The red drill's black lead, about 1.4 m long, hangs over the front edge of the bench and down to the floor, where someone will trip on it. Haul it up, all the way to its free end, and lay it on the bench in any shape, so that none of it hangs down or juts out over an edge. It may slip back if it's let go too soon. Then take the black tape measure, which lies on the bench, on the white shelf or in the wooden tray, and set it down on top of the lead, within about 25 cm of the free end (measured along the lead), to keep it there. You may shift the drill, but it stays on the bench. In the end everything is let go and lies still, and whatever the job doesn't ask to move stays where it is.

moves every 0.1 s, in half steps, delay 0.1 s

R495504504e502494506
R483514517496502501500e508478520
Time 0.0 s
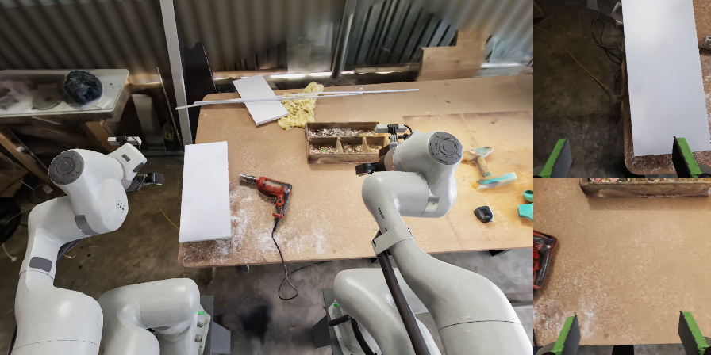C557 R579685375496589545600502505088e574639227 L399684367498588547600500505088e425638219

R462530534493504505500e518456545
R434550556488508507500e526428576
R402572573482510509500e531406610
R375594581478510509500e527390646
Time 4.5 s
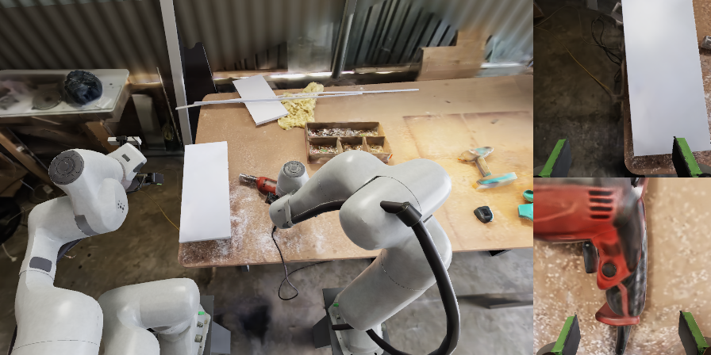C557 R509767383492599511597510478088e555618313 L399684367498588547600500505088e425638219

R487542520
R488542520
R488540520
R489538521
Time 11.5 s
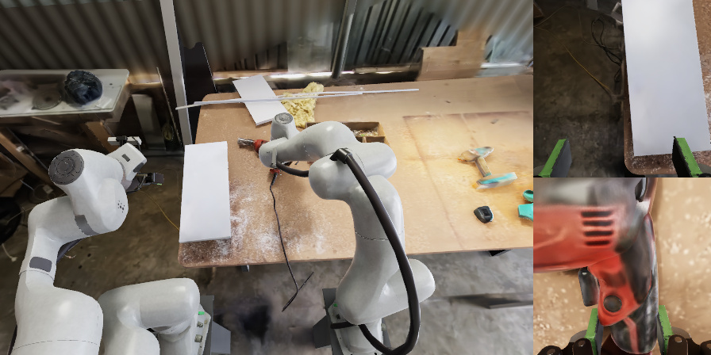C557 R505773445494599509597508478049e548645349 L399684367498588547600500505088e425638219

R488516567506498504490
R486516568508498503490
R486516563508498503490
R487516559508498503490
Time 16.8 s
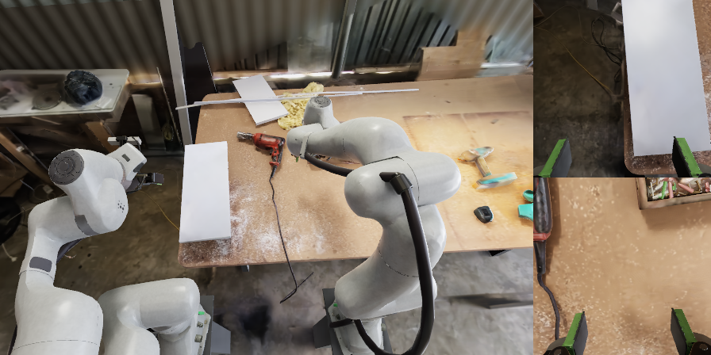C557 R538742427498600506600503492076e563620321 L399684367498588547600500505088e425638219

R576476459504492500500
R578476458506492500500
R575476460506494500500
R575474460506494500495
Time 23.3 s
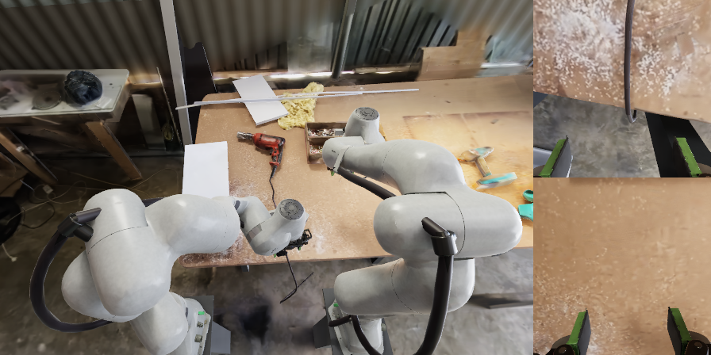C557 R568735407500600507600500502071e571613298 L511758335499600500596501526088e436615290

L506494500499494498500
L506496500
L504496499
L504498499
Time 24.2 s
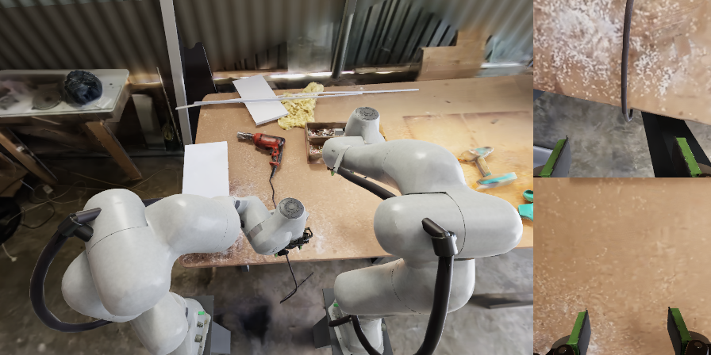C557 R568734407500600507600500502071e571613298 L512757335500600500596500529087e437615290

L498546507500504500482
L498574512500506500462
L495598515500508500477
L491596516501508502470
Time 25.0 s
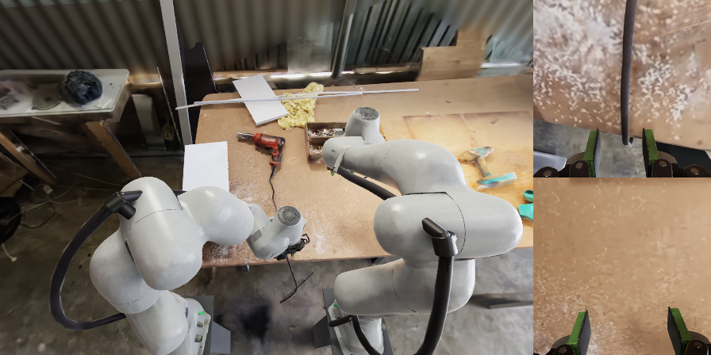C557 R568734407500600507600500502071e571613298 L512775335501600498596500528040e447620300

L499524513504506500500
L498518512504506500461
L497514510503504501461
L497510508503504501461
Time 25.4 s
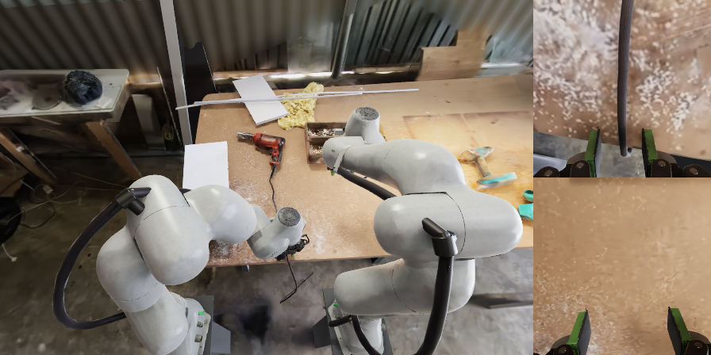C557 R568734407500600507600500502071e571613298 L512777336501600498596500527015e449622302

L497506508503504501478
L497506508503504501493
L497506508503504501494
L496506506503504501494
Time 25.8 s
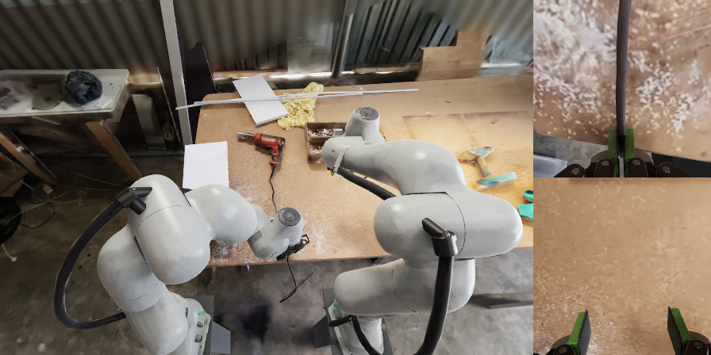C557 R568735407500600507600500502071e571613298 L512777336501600499596500526007e449622303

L496506506
L496506506
L496506506
L496506506
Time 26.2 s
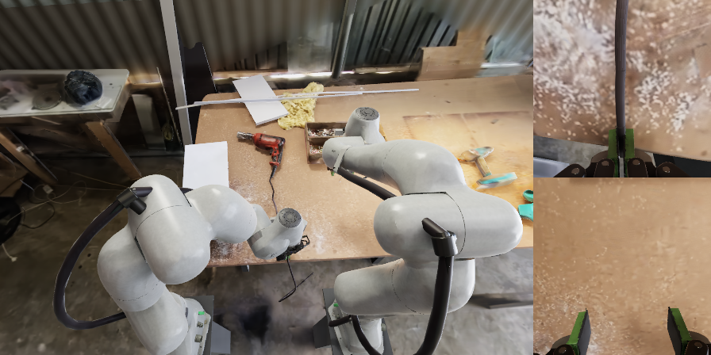C557 R568735407500600507600500502071e571613298 L512777336500600500597500525007e449622303

L492482524500492500494
L489458543500484500494
L488456546500484500494
L485434560500480500494
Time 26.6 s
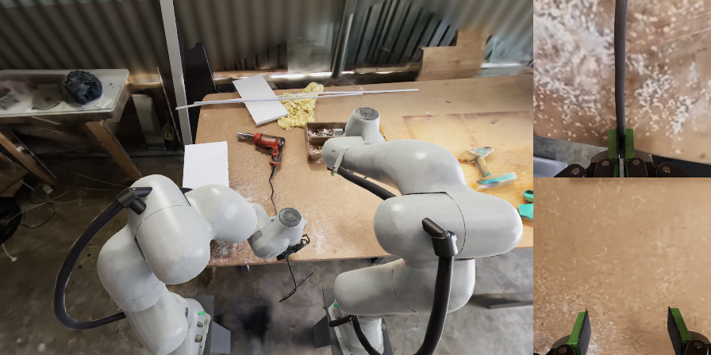C557 R568735407500600507600500502071e571613298 L511776338500600500596500528007e448621302

L483416571500478500494
L480402575499474498494
L485416549499480498494
L486418540499482498494
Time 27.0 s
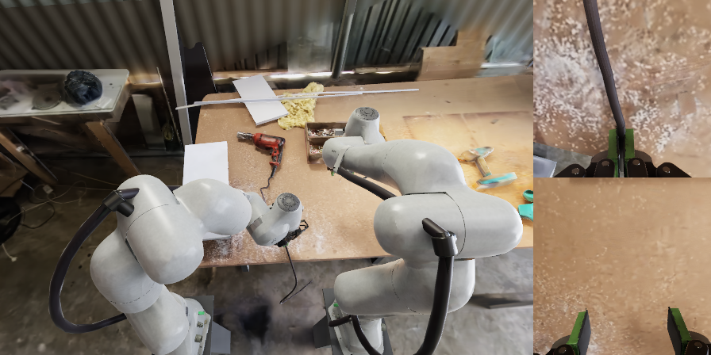C557 R568735407500600507600500502071e571613298 L509768350499600501592500538007e444620301

L486418540499480496494
L487414548497476497494
L489428537497482497494
L488430541499482496494
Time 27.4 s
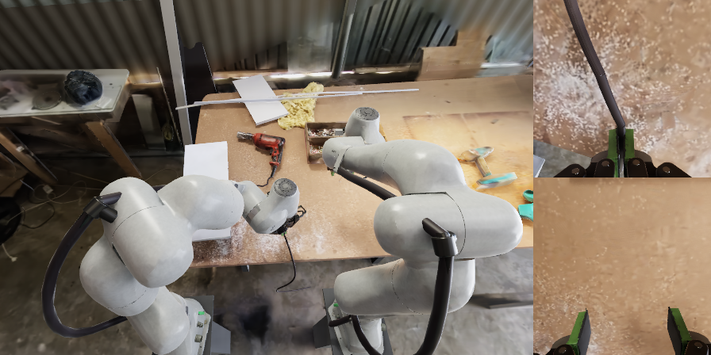C557 R568735407500600507600500502071e571613298 L507759358500600502588499547007e440618299

L489432547498480494494
L486428557498478494494
L489438543498484494494
L490440547500482494494
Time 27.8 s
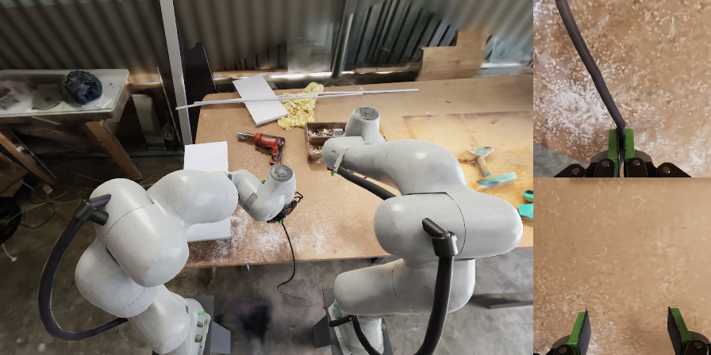C557 R568735407500600507600500502071e571613298 L505752369501600504583497555007e438617299

L492442550500482494494
L490438562500480494494
L492448546498484494494
L493450552499484492494
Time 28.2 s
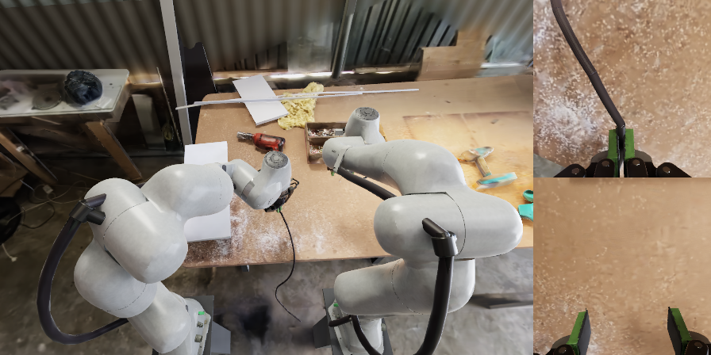C557 R568735407500600507600500502071e571613298 L503748377502600506578495562007e436617300

L494452556499482492494
L492452568501480491494
L498462550499486492494
L500464556499484492494
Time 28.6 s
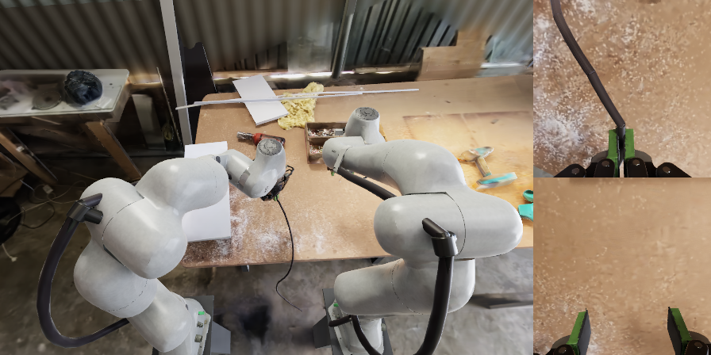C557 R568735407500600507600500502071e571613298 L500742388504599509573491568007e435617301

L501464562499484492494
L500462575499480492494
L504468559499486492494
R487500484497498499500 L505468562499484492494
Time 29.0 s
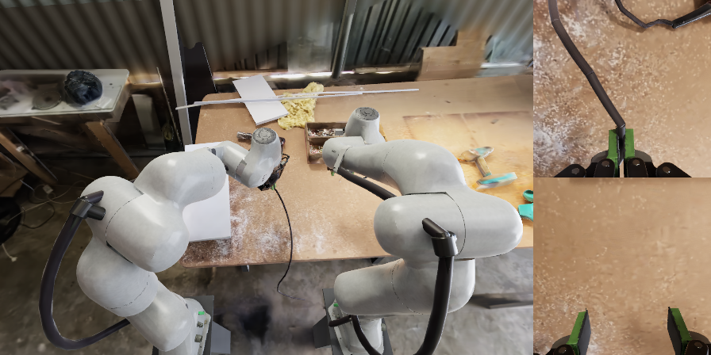C557 R568735407500600507600500502071e571613297 L497739398505599512567488573007e436618304

R473500470 L504466565498484490494
R461498455 L504460576500480489494
R469496460 L506466558498486490494
R463494450 L506466560498484490494
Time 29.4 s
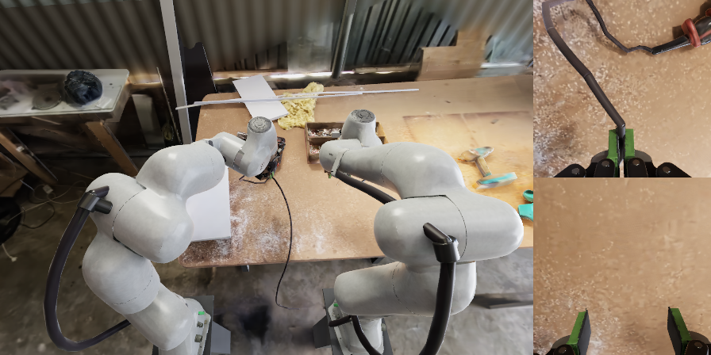C557 R564735403500600506600500503071e570612295 L495735409506599516560484578007e436619307

R457494440496498500500 L506466564498484490494
R448494428 L504462576500482489494
R458494443 L507468557498486490494
R455492440 L507466562498486490494
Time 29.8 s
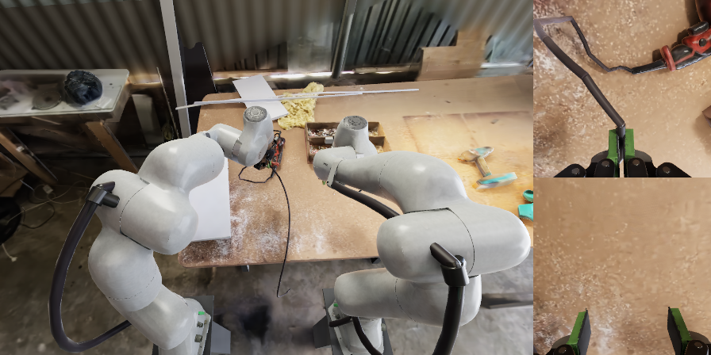C557 R557735395500600505600499504071e570612288 L493732420507598519553480583007e437621311

R454492437496498501500 L509464565498484490494
R444494428 L507460577500482489494
R454494443 L510466558498486490494
R449494443494500502500 L509466561500486489494
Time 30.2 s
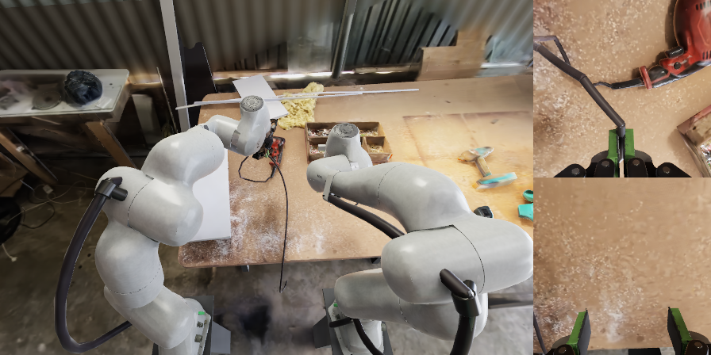C557 R550735386502600504600498505071e570612282 L491728431507597522545477586007e438623315

R445494438495500504500 L509466565499484487494
R436496431493500505500 L507460577499482487494
R446494444496502506500 L508466559498486490494
R442496441495502504500 L509466565500486489494
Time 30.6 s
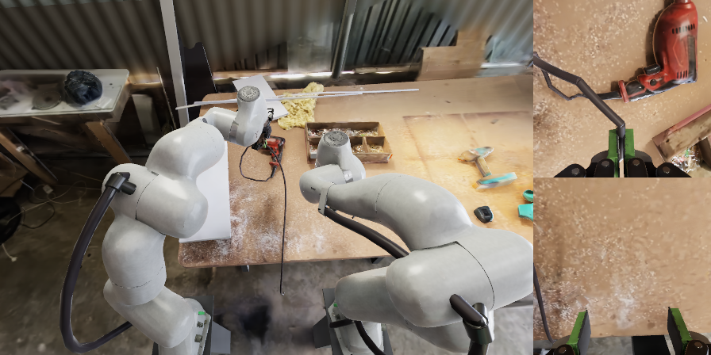C557 R543735377503600503600497506071e571613275 L488724442508596526536473589007e440627320

R439498438493502505500 L510464569499484487494
R429502429493500505500 L508460581501482487494
R442500445494500507500 L512466562499488487494
R441502444493500505500 L511464567499488487494
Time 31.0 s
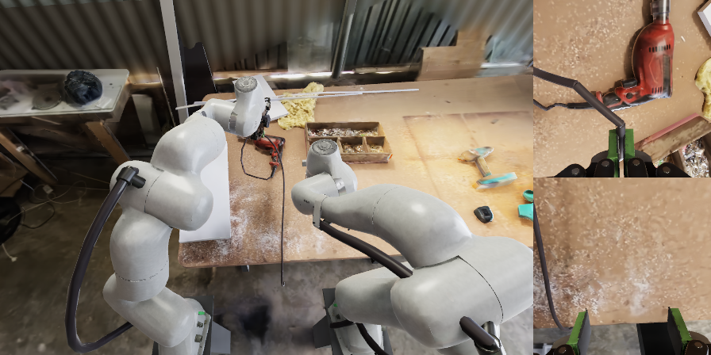C557 R536736370504600501600496506071e571614272 L487721452508596529529470591007e441630325

R438506441493502505500 L511464571499486487494
R428510432493502503500 L506458581501482487494
R440506446493500505500 L510464565499488487494
R439512444493500503495 L511466560499488487494
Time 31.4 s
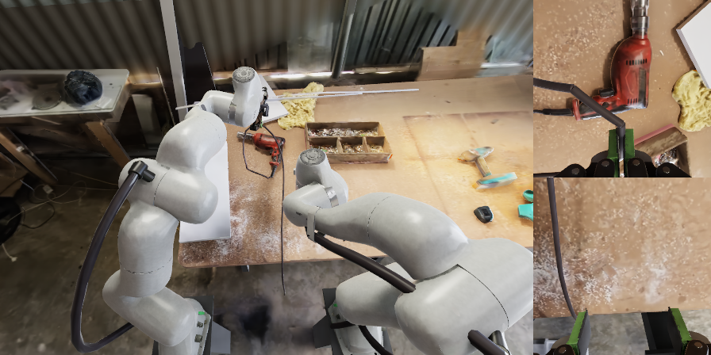C557 R528739362505600499600495507071e571614270 L485718462507595531521468592007e442635330

R437516443493502503495 L514466557499490487494
R428524436492502501495 L512464562499488487494
R420532433492502501500 L514468546500492489494
R419536437489502500500 L516474530498496490494
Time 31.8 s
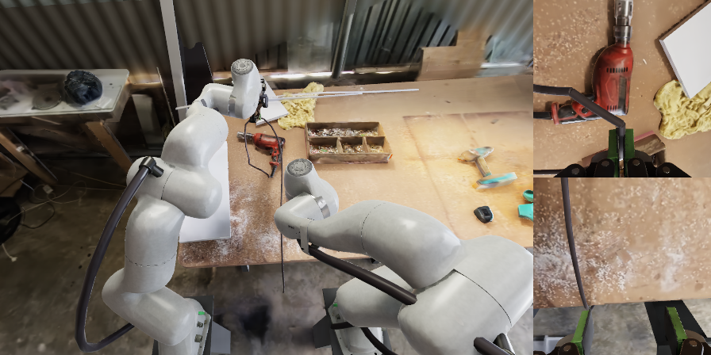C557 R521742354508600498599492507066e571614270 L483715470507594533514466593007e443639335

R424538448490502502500 L520480513498500490494
R430538459488502503500 L520480503496500491494
R436534467489502504500 L518480497496500491494
R440528472489502504500 L517478495496502491494
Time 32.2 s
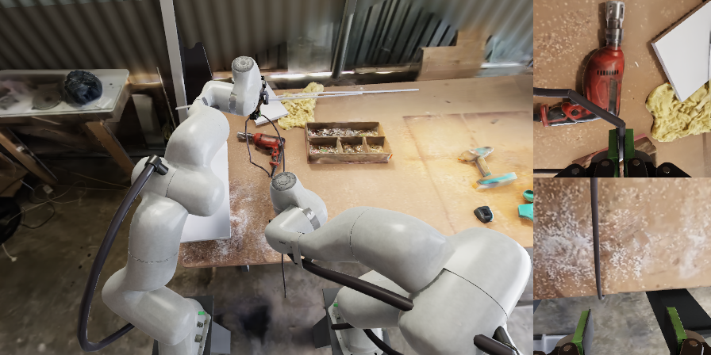C557 R514747346511599497599489507066e569614272 L484715472508594534513466593007e443641337

R442522478489502504500 L514482497497502493494
R445516481489502504500 L507488497498502494494
R446512483490502506500 L504494499
R448510484490502506500
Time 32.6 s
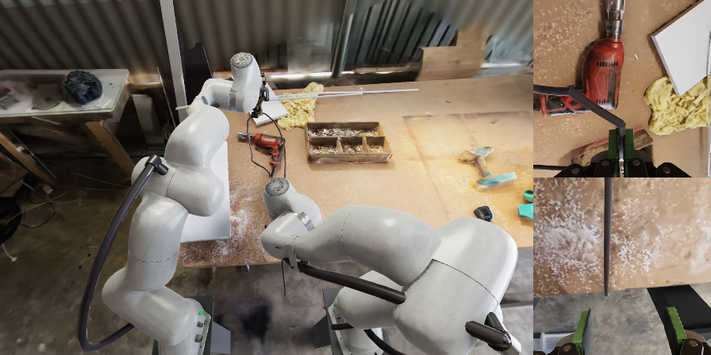C557 R511749344512599496599488507066e567613275 L486713472510594533511466593007e443642337

R448510484490502506500
R450512483491502506500
R452510487491502506500
R457508489491502506500
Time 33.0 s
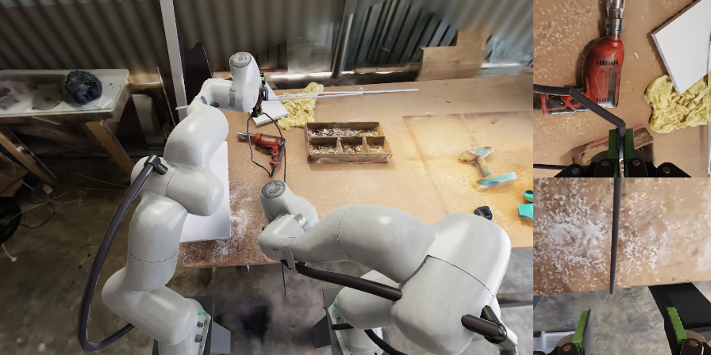C557 R510750342512599496599488507066e566613276 L486713472511594532512466593007e443642337

R460504492491502506500
R463502493491502506500
R464502495491502506500
R468502495491502506500
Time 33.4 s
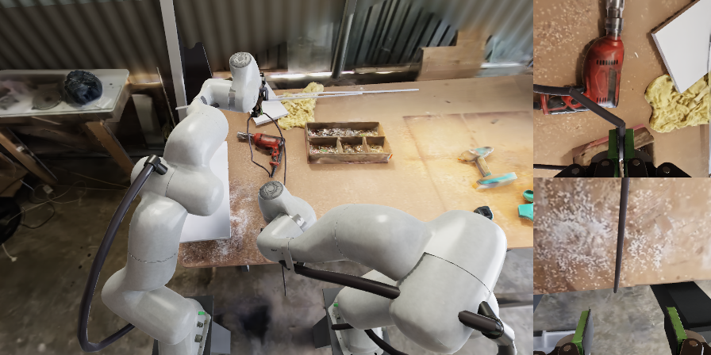C557 R507751342511599494599489506066e565613278 L486713472511594532512466593007e443642337

R479504495493500505500
R490502497
hold
hold
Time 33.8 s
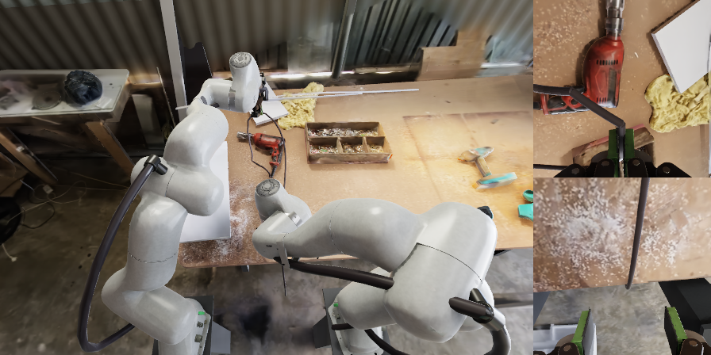C557 R504751341510599491599491505066e564613281 L486713472511594532512466593007e443642337

R504496500
R505496502
R505496502
R505496502
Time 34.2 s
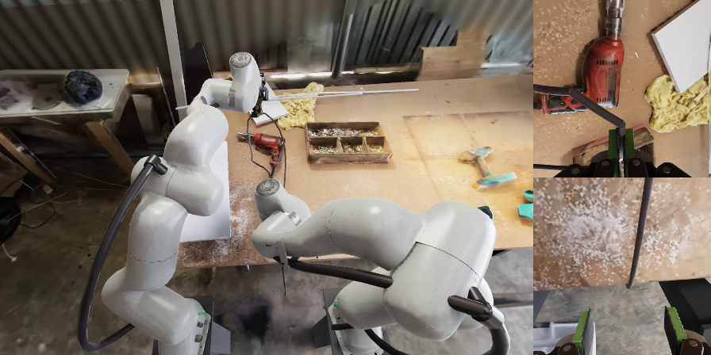C557 R504751341510599491599491507066e564613281 L486713472511594532512466593007e443642337

R505496502
R505496502
R504496500
R504496500
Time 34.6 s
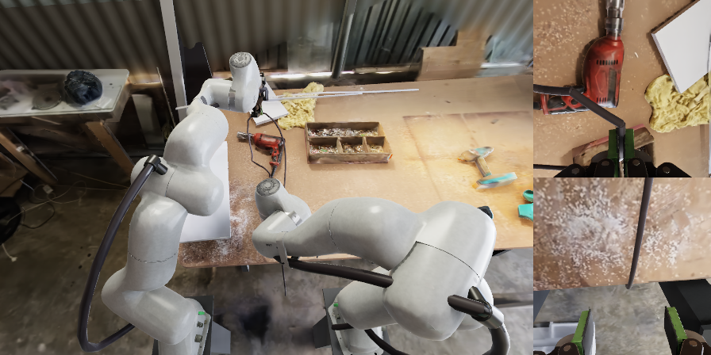C557 R504751342509599491599491507066e564613281 L486713472511594532512466593007e443642337

R504496499
R504498499
R505500496
R505502496
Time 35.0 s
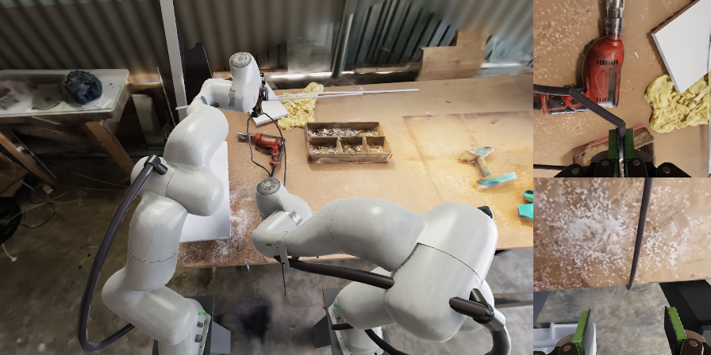C557 R504751342509599492599492507066e564613280 L486713472511594532512466593007e443642337

R505502496
R503502497
hold
hold
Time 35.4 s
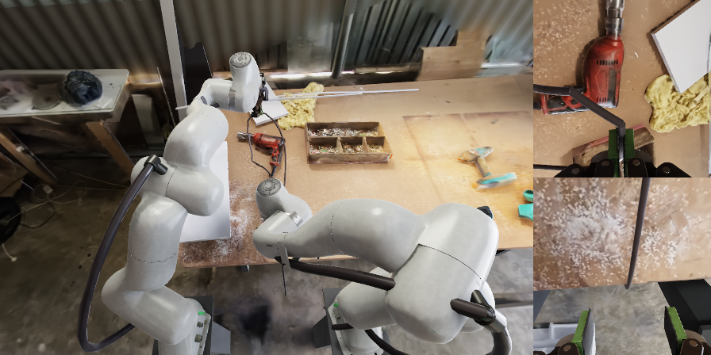C557 R505751342509599492599491507066e564613280 L486713472511594532512466593007e443642337

hold
hold
R509528494499508496487
R516556487498514494487
R515556490498516494489
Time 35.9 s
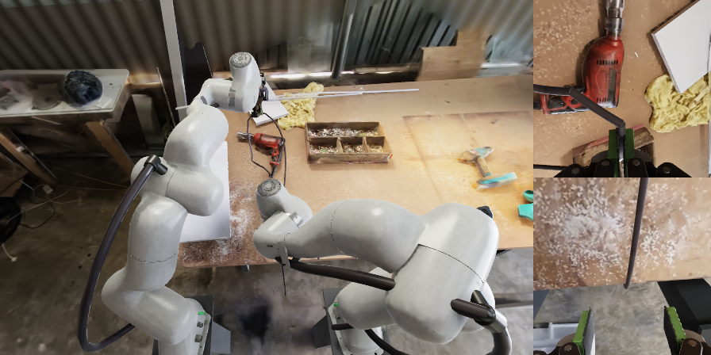C557 R506752341510599491599490505053e564613281 L486713472511594532512466593007e443642337

R510576492498516494489
R502584495498514494490
R501588497500512494489
R498586501500508494493
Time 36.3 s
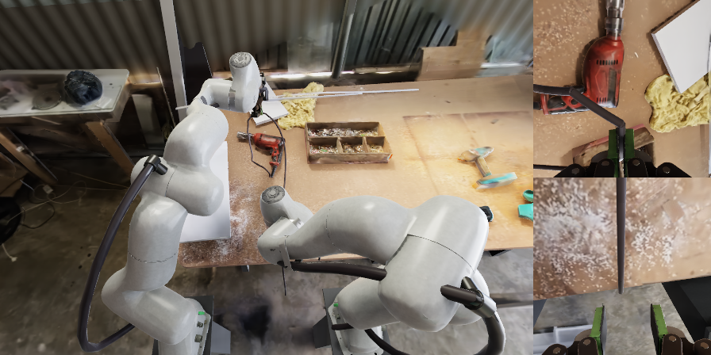C557 R509762338511599490599489498043e560613288 L486713472511594532512466593007e443642337

R495576504499504496493
R492564507499502498493
R492554507
R490544508
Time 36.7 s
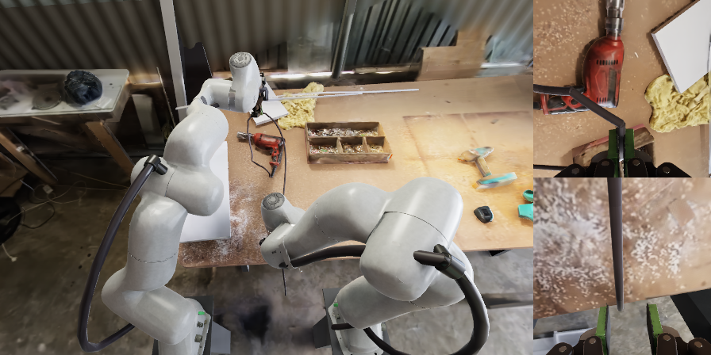C557 R509769338511599489599488497036e557614295 L486713472511594532512466593007e443642337

R490538508
R490534508
R488534509
R488534509
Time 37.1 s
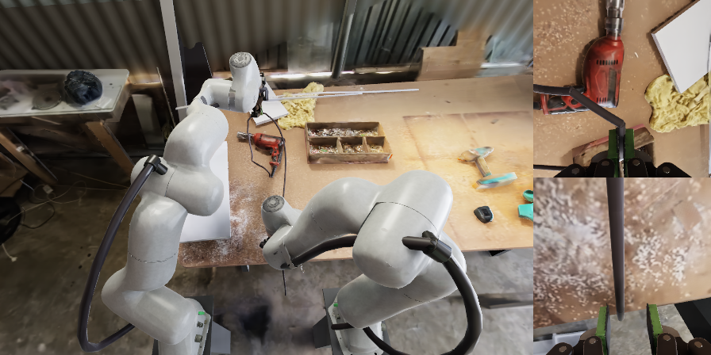C557 R509772338512599490599488497036e555615300 L486713472511594532512466593007e443642337

R488534509
R488530509
R488526509
R489520511
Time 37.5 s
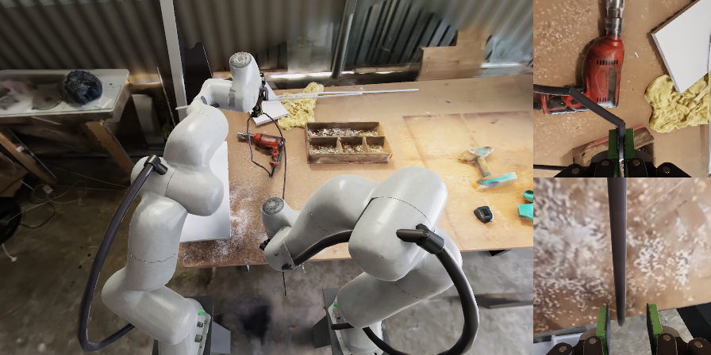C557 R510774338512599490599488497036e554615302 L486713472511594532512466593007e443642337

R487518511
R487516511
R487516511
R488516509
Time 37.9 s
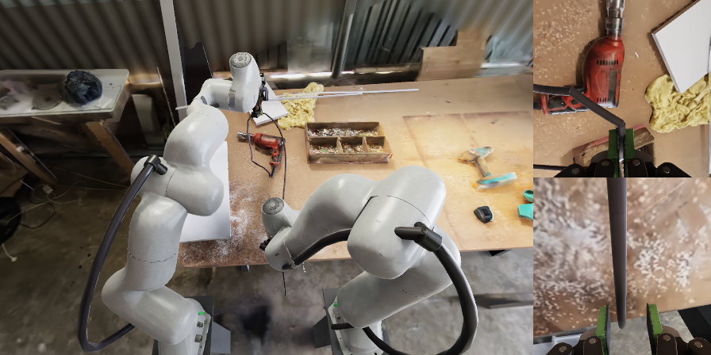C557 R509775339512599491599488496036e553616303 L486713472511594532512466593007e443641337

R491516504
R493512498
R494506496
R497500497
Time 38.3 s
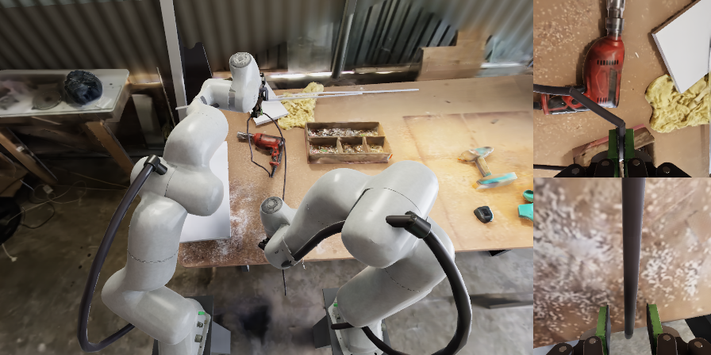C557 R508777339512599489599488496036e552617307 L486713472511594532512467593007e443641337

R499494498
R503494497
R504494499
R506494500
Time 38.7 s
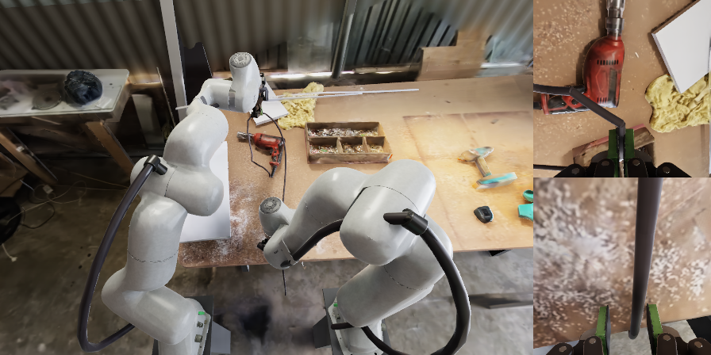C557 R507777339512599489599488497036e552617308 L486713472511594532512466593007e443641337

R507494502
R507494502
R506494500
R506494500
R506494500
R506496498
R506498498499500498465
R505498496499500498465
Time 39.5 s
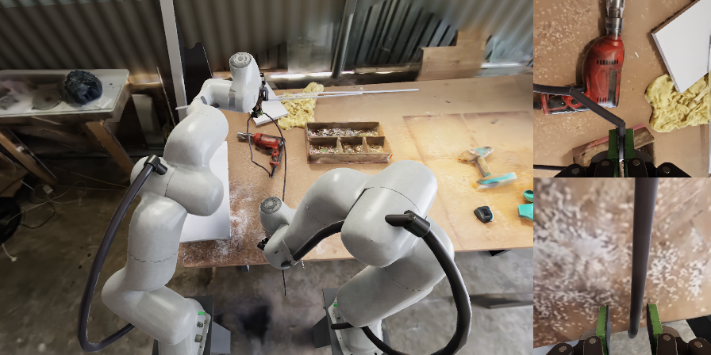C557 R508777339512599490599488496027e552617307 L486713472511594532512466593007e443641337

R503500497499500498466
R501500497500500500481
R499500498500500500493
R499502498500500500493
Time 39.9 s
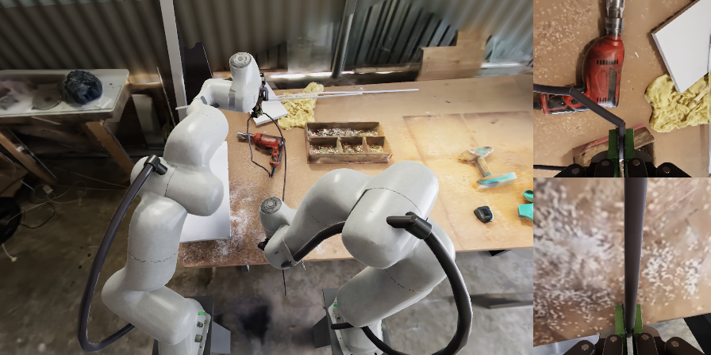C557 R508776339512599490599487497008e553616306 L486713472511594532512466593007e443641337

R499502498500500500493
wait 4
R505474513501506502493 L506504489498502501494
R512448525499510503493 L511506479
R514444529499510503493 L512506476
R517426538500510504493 L512506471496502501494
R519418542500510506493 L511506468
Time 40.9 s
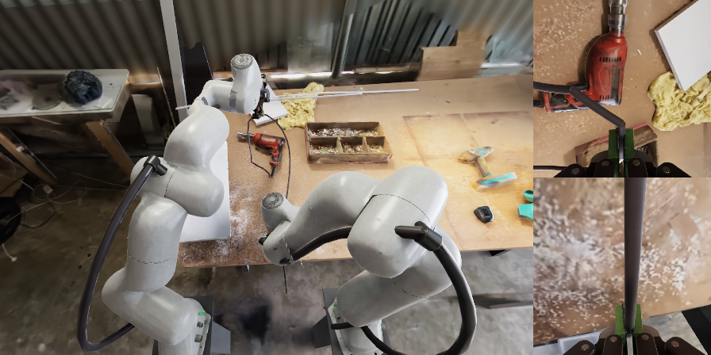C557 R510771342512599489599487491008e556615300 L488714470511594532513467593007e443640336

R519410544498512507493 L508506467
R515428537498510507493 L507506474496502501494
R514426540497510510493 L506506472
R510422541495510510493 L508508471
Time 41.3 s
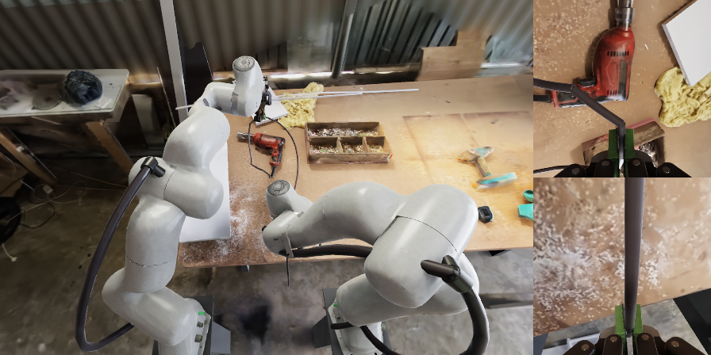C557 R515759348511599490598487484008e561613288 L489714466512595530515468594007e443638333

R512414547495512510493 L511508468496502501494
R503428542495510510493 L509508473
R502424542496510512493 L508508471495500504494
R502420542494510513493 L510508470
